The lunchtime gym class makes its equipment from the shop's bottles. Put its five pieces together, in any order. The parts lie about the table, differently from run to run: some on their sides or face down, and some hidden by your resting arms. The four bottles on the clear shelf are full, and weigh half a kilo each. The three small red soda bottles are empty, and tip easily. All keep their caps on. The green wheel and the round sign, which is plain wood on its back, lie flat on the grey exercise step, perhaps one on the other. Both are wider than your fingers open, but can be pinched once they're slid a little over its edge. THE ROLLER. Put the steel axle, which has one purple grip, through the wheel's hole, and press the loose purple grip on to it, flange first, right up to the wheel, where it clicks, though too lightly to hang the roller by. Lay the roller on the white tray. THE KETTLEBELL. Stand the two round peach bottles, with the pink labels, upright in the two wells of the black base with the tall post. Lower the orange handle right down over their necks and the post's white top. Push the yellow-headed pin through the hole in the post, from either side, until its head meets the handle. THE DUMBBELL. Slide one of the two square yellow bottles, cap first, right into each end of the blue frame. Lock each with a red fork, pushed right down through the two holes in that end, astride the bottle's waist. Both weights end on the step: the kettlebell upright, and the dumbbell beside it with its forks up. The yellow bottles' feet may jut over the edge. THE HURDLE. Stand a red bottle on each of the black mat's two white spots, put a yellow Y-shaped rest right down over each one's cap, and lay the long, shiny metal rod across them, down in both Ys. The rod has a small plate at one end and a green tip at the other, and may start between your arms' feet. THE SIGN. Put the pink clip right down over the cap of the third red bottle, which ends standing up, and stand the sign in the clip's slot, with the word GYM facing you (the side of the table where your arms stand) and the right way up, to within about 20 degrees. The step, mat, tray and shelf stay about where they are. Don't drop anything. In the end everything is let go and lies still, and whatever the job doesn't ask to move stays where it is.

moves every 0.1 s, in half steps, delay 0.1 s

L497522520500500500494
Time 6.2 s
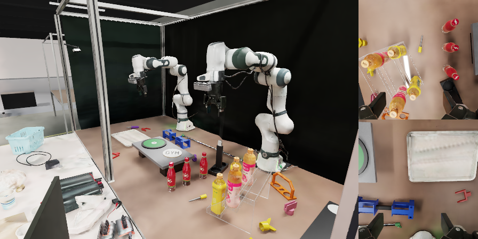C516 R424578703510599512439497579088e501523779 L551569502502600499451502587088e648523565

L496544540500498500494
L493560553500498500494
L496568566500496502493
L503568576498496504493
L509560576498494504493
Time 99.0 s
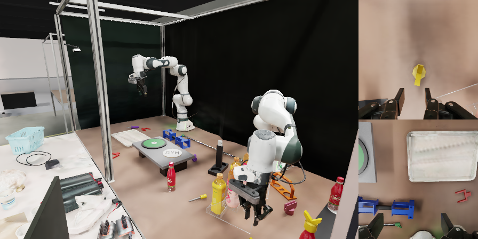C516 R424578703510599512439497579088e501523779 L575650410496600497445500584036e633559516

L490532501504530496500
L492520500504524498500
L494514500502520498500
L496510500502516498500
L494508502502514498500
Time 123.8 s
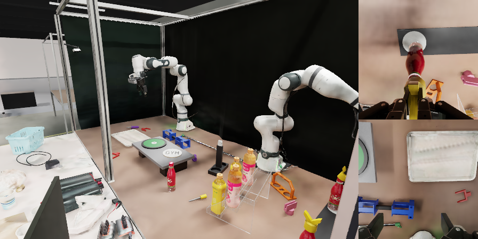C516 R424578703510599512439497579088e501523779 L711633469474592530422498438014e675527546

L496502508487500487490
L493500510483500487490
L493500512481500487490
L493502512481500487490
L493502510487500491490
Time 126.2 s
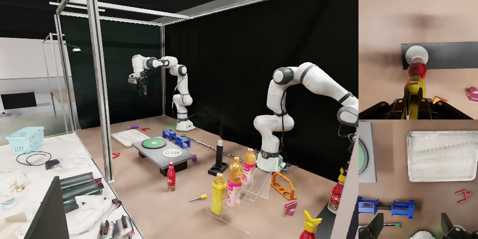C516 R424578703510599512439497579088e501523779 L711635469491599513421501438014e675522563

L491502517486498493490
L491502517488498493490
L493502514488500495490
L495504512488500495490
L497504512490500495490
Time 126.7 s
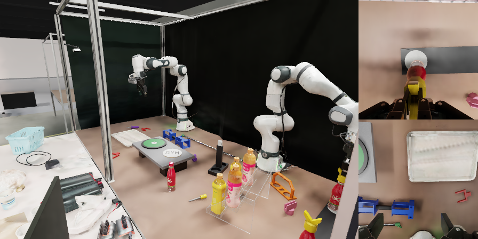C516 R424578703510599512439497579088e501523779 L710636470496600504421500438014e676521571

L499504514490498493490
L499506512492498494490
L501506512
L503506512
L505508512
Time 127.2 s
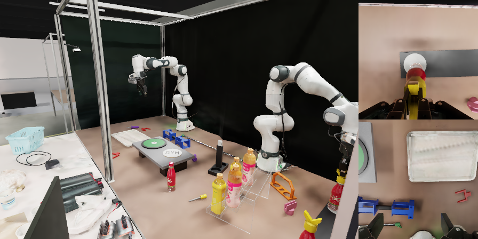C516 R424578703510599512439497579088e501523779 L709637470500600499421499438014e676521575

L507508510
L507508510
L507506510
L507504510
L508504507
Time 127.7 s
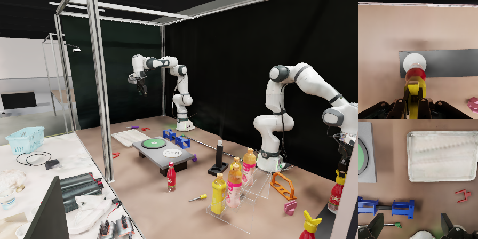C516 R424578703510599512439497579088e501523779 L709638471500600498421499438014e676521575

L508502507
L508502507
L508502507
L508502507
L508502507
L506502508
L504500504
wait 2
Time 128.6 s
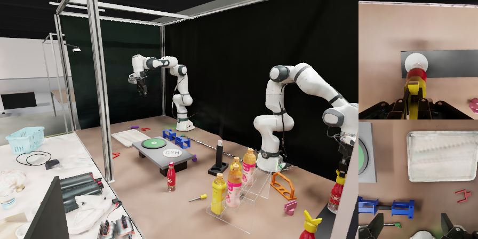C516 R424578703510599512439497579088e501523779 L710638471500600498422499437014e676521575

hold
L500500500500502500516
L500500502500502500516
L500500502500502500516
L500500502500502502510
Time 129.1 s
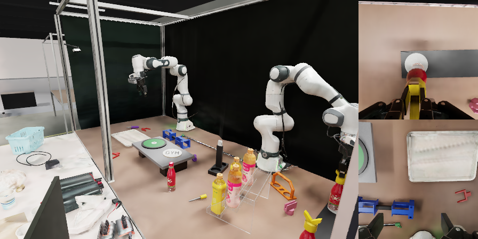C516 R424578703510599512439497579088e501523779 L710638471500600498422499438025e676521575

hold
hold
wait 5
L498490500
L498482500
L498466500
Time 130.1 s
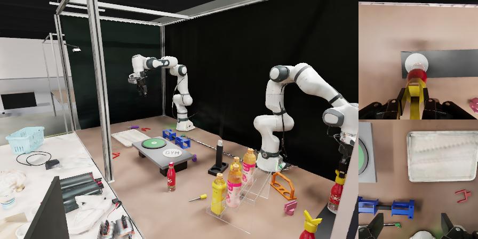C516 R424578703510599512439497579088e501523779 L710638471500600498422499438030e676521576

L498454502
L498428502
L500408502
L475396485502498494506
L450392469499494488506
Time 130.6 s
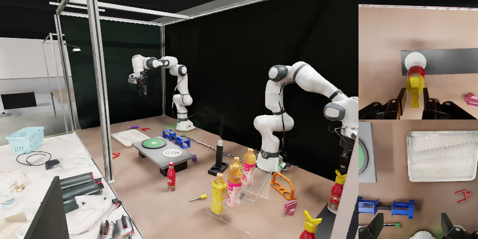C516 R424578703510599512439497579088e501523779 L709629472498600497421497438030e676521581

L429418460497490482512
L419444457497488480507
L424468463497488482506
L424482465495488484507
L422486465493488484505
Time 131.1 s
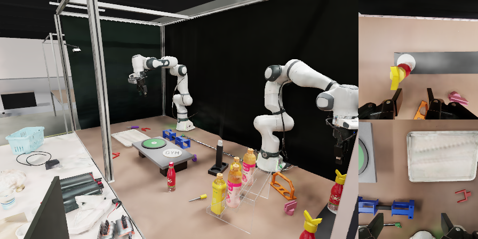C516 R424578703510599512439497579088e501523779 L696616465506600493423500436042e673521586

L422486465491488487506
L416490465487488487506
L412494467485486487506
L424500475487488489506
L425508483487486489507
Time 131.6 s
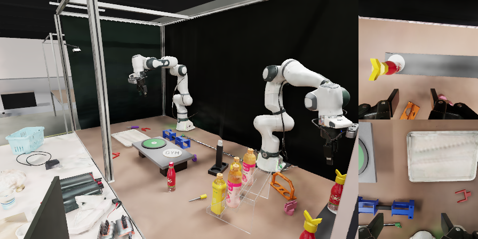C516 R424578703510599512439497579088e501523779 L681614460514598487427502432053e671521585

L425516487487482489506
L431524490487476487512
L436532494489474487506
L452540497491470487511
L466548496491468487506
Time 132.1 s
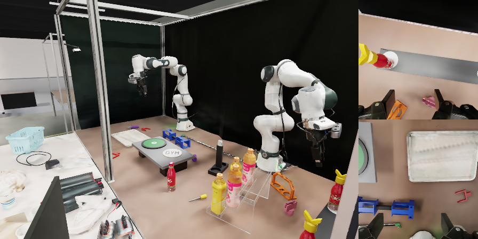C516 R424578703510599512439497579088e501523779 L668616459523596483435502424065e668520585

L486560497493464484512
L500568496495460484507
L518576495497456482508
L534580496499454480500
L548580501499452476500
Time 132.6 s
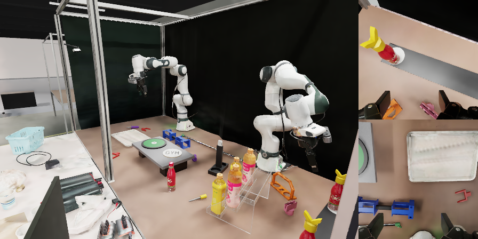C516 R424578703510599512439497579088e501523779 L667624462536592485454504411078e666520582

L559578506500452474500
L565574510498452472500
L567570512498452470500
L571568514494454468500
L571564512492456468500
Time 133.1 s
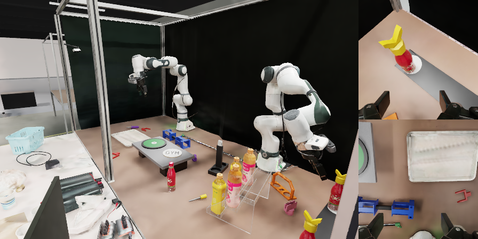C516 R424578703510599512439497579088e501523779 L680635466553585496482507402079e664520572

L550550505495468476500
L544546503495474478500
L540538500495478480500
L538534500493480480500
L534534498495482482500
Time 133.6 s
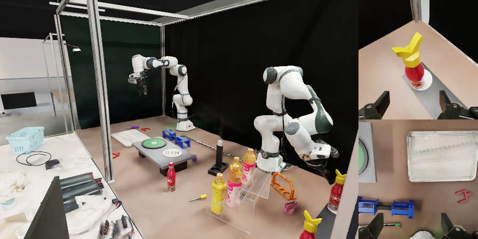C516 R424578703510599512439497579088e501523779 L691643470564576504502503400079e664521563

L526530496497486486500
L522528495497488488500
L518526493497492490500
L517526491497492490500
L518528493498492492500
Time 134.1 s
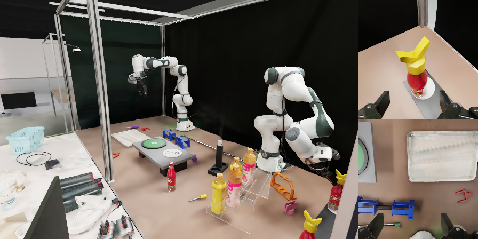C516 R424578703510599512439497579088e501523779 L695645471567574506507501400079e664522560

L520528493498492492500
L520530495500494492500
L516528493500494492500
L512524493500496494500
L507522492500496494500
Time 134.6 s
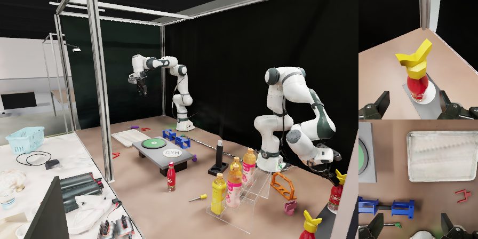C516 R424578703510599512439497579088e501523779 L698647471569572507510501400079e665522559

L505520490498496494500
L503518490498496496500
L503518490
L504518492
L504518492
L504518492
L504518492
L503518490
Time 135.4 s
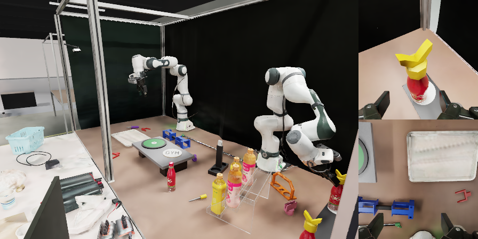C516 R424578703510599512439497579088e501523779 L698647471569572507510500401079e665522558

L501518490
L499514490
L499510488
L499506486
L499504486
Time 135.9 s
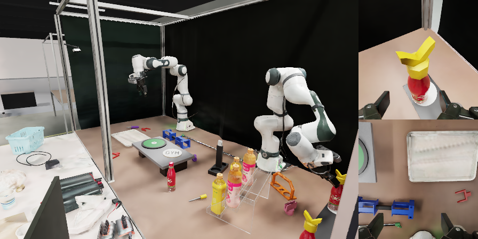C516 R424578703510599512439497579088e501523779 L699649472570571508511500401079e665523557

L499504486
L497504486
L497504486
L497504486
L497504486
L497504486
L497504486
L497504488
L498504492
L498502496
hold
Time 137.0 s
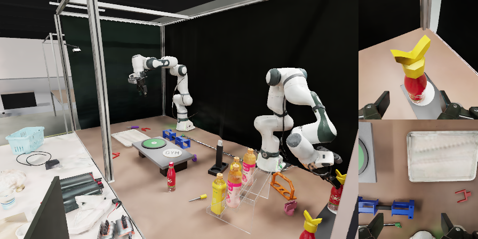C516 R424578703510599512439497579088e501523779 L699649470570571508511500401079e665523555

hold
L500496504
L500496504
L500496504
L500496504
L500496504
L502496504
L502496504
L516510507
L531526508
L541542512
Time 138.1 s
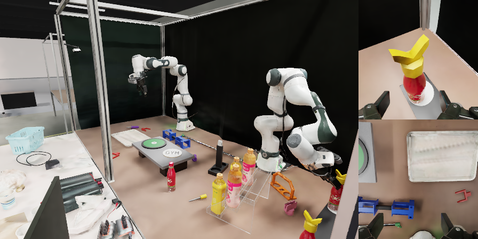C516 R424578703510599512439497579088e501523779 L699650470570571508511499401079e665524554

L543556513
L531552514
L527548512
L523540509
L521534509
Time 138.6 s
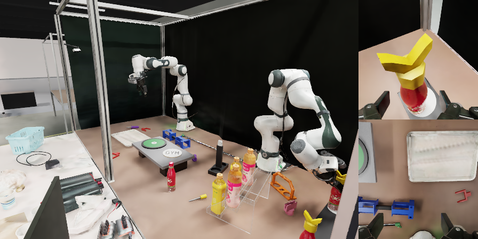C516 R424578703510599512439497579088e501523779 L706656471572569508512500401079e666525550

L519530509
L517528509
L517528509
L513526509
L513526509
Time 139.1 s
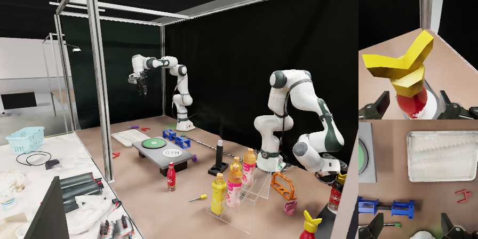C516 R424578703510599512439497579088e501523779 L710659471572569508512500401079e667526547

L513526509
L509522509
L505518510
L500514508
L500512508
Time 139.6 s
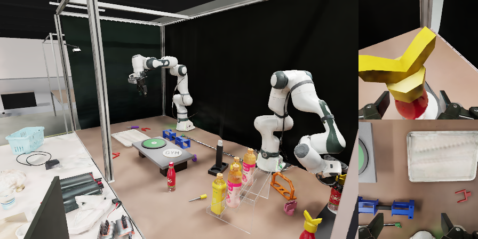C516 R424578703510599512439497579088e501523779 L711661471571569508512500401079e668526546

L500510508
L500508508
L498508506
L498508506
L500506506
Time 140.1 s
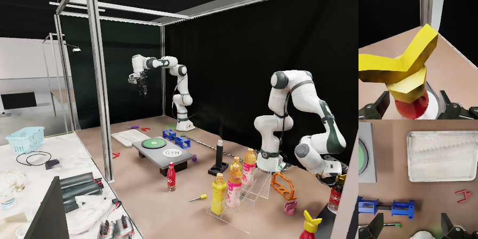C516 R424578703510599512439497579088e501523779 L711662471571570508512500401079e668526546

L498504506
L498504504
L498502504
hold
hold
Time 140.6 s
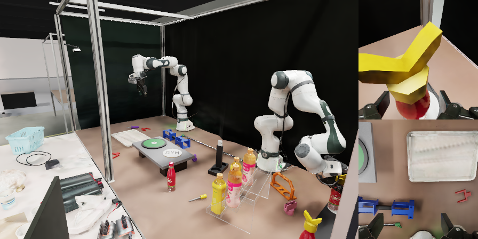C516 R424578703510599512439497579088e501523779 L712662472570571508512500401079e668526546

hold
hold
hold
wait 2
L498498500500500500460
L500498500500500500460
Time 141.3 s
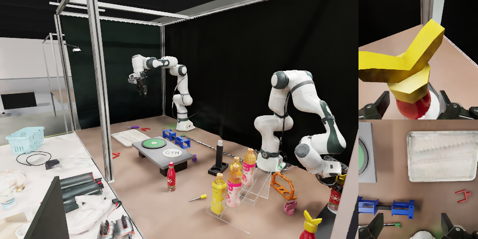C516 R424578703510599512439497579088e501523779 L711663472570571508512500401079e668526546

L500498500500500500460
L500498500500500500460
L500498502500500500460
L500498502500500500460
L500498502500500500460
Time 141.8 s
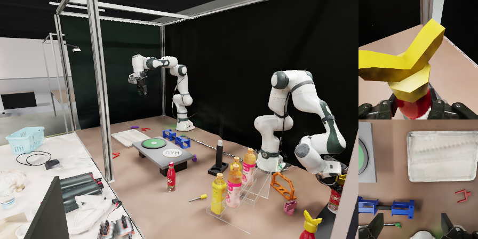C516 R424578703510599512439497579088e501523779 L711663472570571508511500401050e668526546

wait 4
L500492502
L500488502
L500488502
L500488502
L500488502
L500488502
L500488502
L500490502
L500492502
L500496502
hold
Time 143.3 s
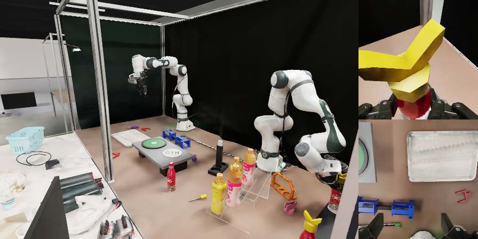C516 R424578703510599512439497579088e501523779 L711662472570571507511499401050e668526547

hold
L502500500
L506500498
L508500496
L512500493
L513500489
L513500487
L515500483
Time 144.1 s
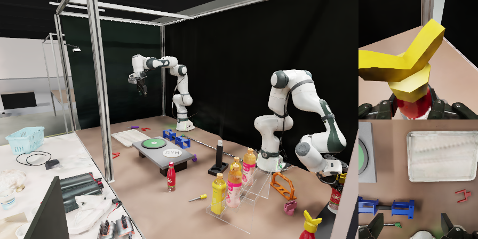C516 R424578703510599512439497579088e501523779 L712661472570571508512499401050e669526547

L515500479
L517500477
L517502475
L515504477
L513506479
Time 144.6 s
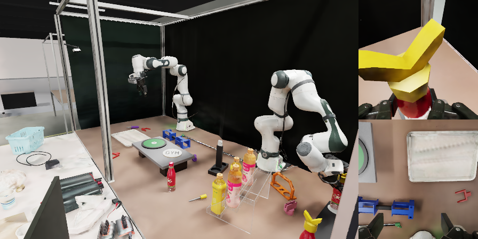C516 R424578703510599512439497579088e501523779 L713661472570571508513498401050e669526547

L511508479
L511510479
L509514481
L507516484
L505520484
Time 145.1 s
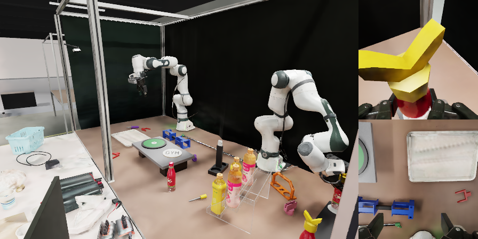C516 R424578703510599512439497579088e501523779 L714660471570571508512499401050e669526547

L505520484
L505520484
L505520484
L505520484
L505518486
L503514488
L502508492
L500502494
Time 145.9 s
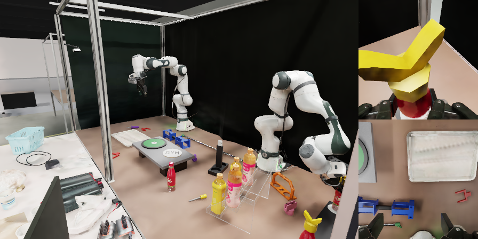C516 R424578703510599512439497579088e501523779 L715663470570571508512500401050e669527544

hold
hold
hold
L498500498500500500526
L498500498500500500526
L492494498500500500526
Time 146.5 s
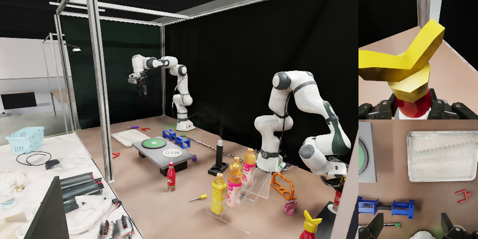C516 R424578703510599512439497579088e501523779 L715663469570571508512500401052e669527544

L486488497500500500522
L476478497500500500510
L466468498
L450448501
L434428508
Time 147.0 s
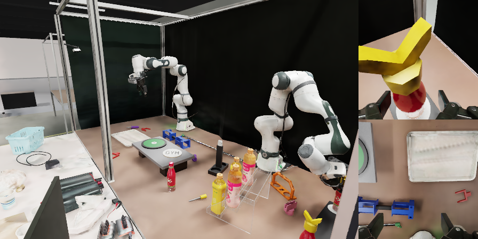C516 R424578703510599512439497579088e501523779 L713662467570571506510499400076e669527544

L410408499504506502500
L391392491504516504500
L391398489504522506500
L397410494504522506500
L408424500506522508500
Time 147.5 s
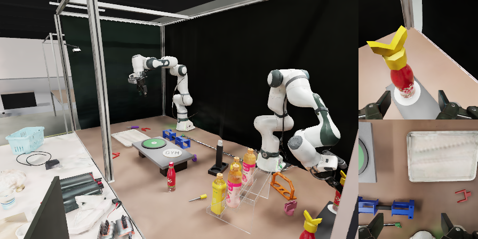C516 R424578703510599512439497579088e501523779 L697649460570571499498500400076e665525550

L437448512506512506500
L437452514506514506496
L431452512508516506500
L416446509508522506500
L433452512506516504500
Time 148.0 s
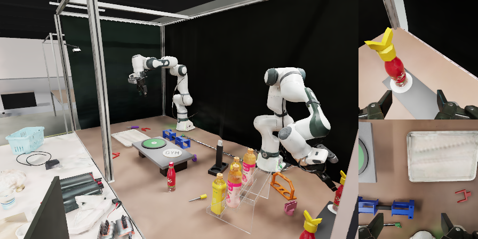C516 R424578703510599512439497579088e501523779 L684642455568573490483503401072e663523556

L431450516504516504500
L427450518506518504500
L417446517506522504500
L435452520506516504500
L431450522506518504500
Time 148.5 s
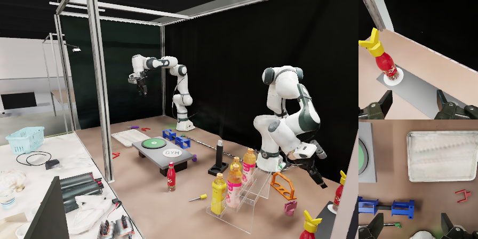C516 R424578703510599512439497579088e501523779 L671636452565574481467504406071e661522560

L429450524506520504500
L417446523506524502500
L435456526506516502500
L432454528506518502495
L430454530506520502495
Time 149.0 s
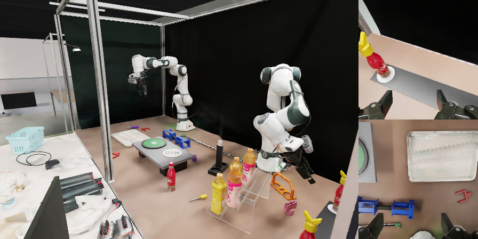C516 R424578703510599512439497579088e501523779 L657629450561574472452506412071e660521565

L420448531508524502495
L438456532506518502500
L436454534506520502500
L432454536506522500500
L420450539506526500500
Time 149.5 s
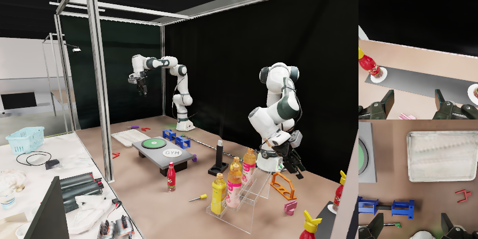C516 R424578703510599512439497579088e501523779 L644624450557574464438509422067e660521568

L412450541506528500500
L409450546506530500500
L413452547506530498500
L415454551506530498495
L415456555508530498495
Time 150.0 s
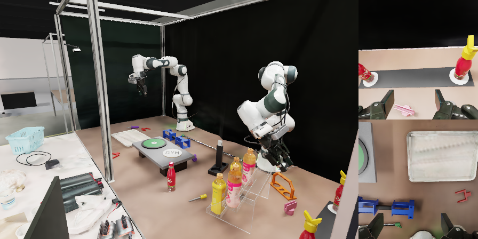C516 R424578703510599512439497579088e501523779 L627617453550573454423513437067e659521573

L417458555508528498495
L419462559508528496500
L420466563508530496500
L422470565510530495500
L424472569510530495500
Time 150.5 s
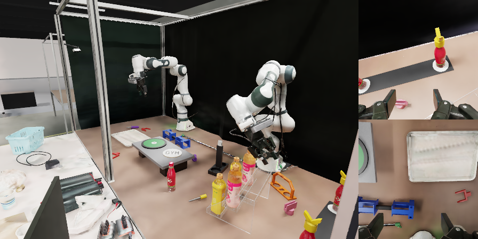C516 R424578703510599512439497579088e501523779 L610611459542573446412518456062e659520576

L424474571510530495500
L426476573508528496500
L429478576510528495500
L429482578510530493500
L433482578510530493500
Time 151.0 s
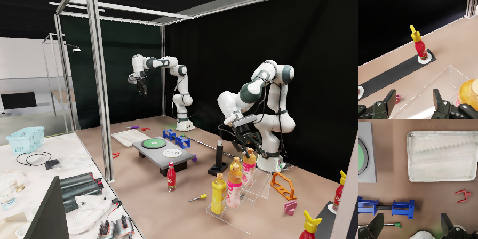C516 R424578703510599512439497579088e501523779 L594609468533573440406524477062e659520579

L435486582510530493494
L437490586510530493494
L439490586510528493494
L441494590512528493500
L443494590512530493500
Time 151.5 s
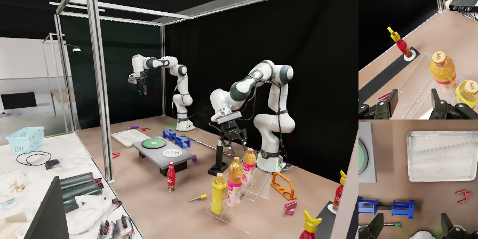C516 R424578703510599512439497579088e501523779 L579608479525574437405531498056e659520581

L445496589512530493500
L447500591511530491500
L452502595511528491500
L452506597511528491500
L454508599511528491495
